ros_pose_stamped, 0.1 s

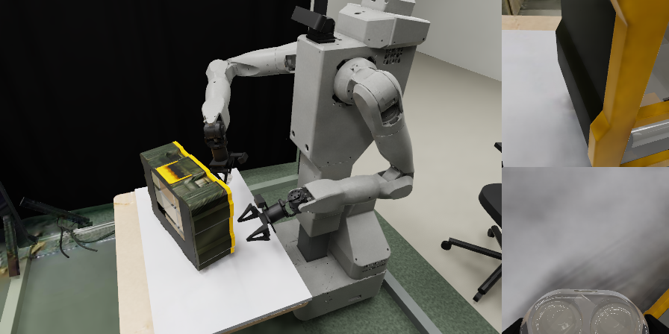R 444 -25 177, -14 12 -98, 57 82 2, 62. L 455 237 136, 94 -2 -35, -1 -100 3, 89. Camera 722 1029 969, -28 -78 -56, -94 34 0
right_pose: {position: {x: 0.4437, y: -0.0254, z: 0.1768}, orientation: {x: -0.294, y: -0.951, z: -0.036, w: 0.084}}
right_gripper: {position: 0.0616}
left_pose: {position: {x: 0.4545, y: 0.2373, z: 0.1364}, orientation: {x: 0.822, y: 0.006, z: 0.569, w: 0.015}}
left_gripper: {position: 0.0890}

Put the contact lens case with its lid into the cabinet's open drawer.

right_pose: {position: {x: 0.4527, y: -0.0436, z: 0.1724}, orientation: {x: -0.220, y: -0.973, z: -0.018, w: 0.075}}
right_gripper: {position: 0.0572}
left_pose: {position: {x: 0.4542, y: 0.2352, z: 0.1354}, orientation: {x: 0.822, y: 0.006, z: 0.569, w: 0.015}}
left_gripper: {position: 0.0889}
